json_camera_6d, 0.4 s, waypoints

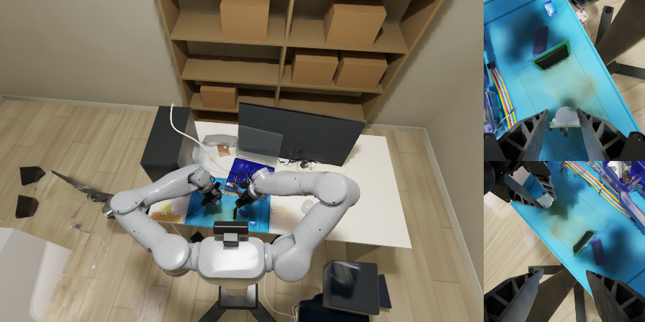R -2 211 1209, -38 51 77, 75 -32 58, 44. L -129 216 1308, 30 60 74, -52 76 -39, 31. Camera 1329, -1 -52 -85
{"right": {"position": [-0.002, 0.211, 1.209], "rotation": [-0.542, -0.798, 0.262, 0.750, -0.319, 0.579], "gripper": 0.044}, "left": {"position": [-0.129, 0.216, 1.308], "rotation": [0.796, 0.271, -0.541, -0.524, 0.756, -0.392], "gripper": 0.031}}

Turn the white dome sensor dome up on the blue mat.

{"right": {"position": [-0.014, 0.212, 1.209], "rotation": [-0.494, -0.823, 0.282, 0.771, -0.265, 0.579], "gripper": 0.045}, "left": {"position": [-0.130, 0.192, 1.266], "rotation": [0.798, 0.176, -0.576, -0.447, 0.815, -0.370], "gripper": 0.000}}
